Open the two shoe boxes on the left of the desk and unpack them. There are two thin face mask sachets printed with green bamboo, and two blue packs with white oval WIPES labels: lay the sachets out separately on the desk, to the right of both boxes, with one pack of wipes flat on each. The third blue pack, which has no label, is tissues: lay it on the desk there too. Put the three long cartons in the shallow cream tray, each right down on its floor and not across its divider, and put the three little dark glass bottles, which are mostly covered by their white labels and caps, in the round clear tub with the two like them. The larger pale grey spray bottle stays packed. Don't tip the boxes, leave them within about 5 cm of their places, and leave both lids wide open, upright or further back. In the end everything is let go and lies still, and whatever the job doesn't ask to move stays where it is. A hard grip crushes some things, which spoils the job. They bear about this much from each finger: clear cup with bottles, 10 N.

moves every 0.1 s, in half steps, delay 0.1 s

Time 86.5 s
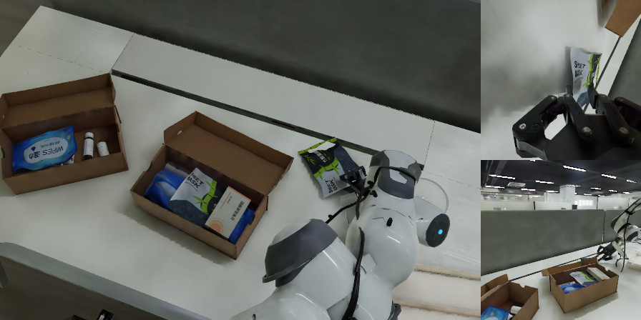C560 R568807412466567566469426560026e531685305

R520456466
R508460475
R500466484
R494474488
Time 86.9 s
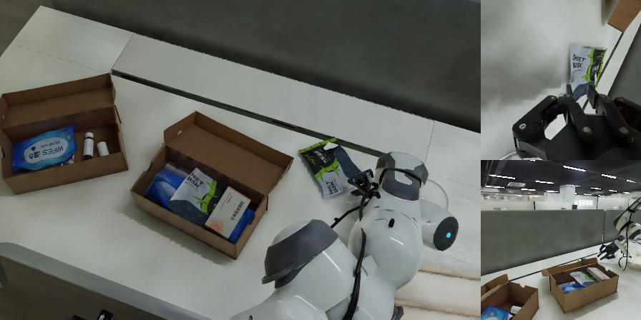C560 R571804409468569565468427561026e530683303

R494476490
R496476491
R498476491
R499482496
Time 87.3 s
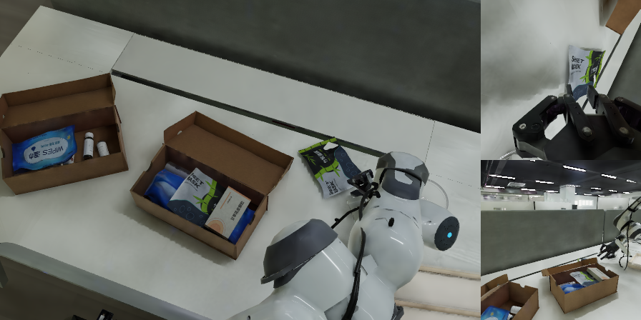C560 R571802408467568565468427561026e530681303

R498490498
R498498502
R497504503
R499504504
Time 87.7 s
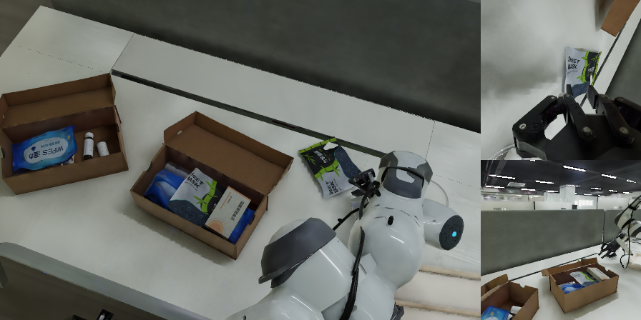C560 R571801407466569564468427561026e529679303

R501504506
R503502507
R503502505
R505500505
